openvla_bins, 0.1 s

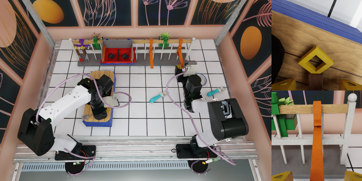R 263 -130 961, 0 -82 57, 100 -1 0, 48. L -177 108 906, 0 49 87, 34 82 -46, 36. Camera 945, 0 -48 -88

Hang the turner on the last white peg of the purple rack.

128 128 128 128 128 128 132 128 128 128 128 128 128 101
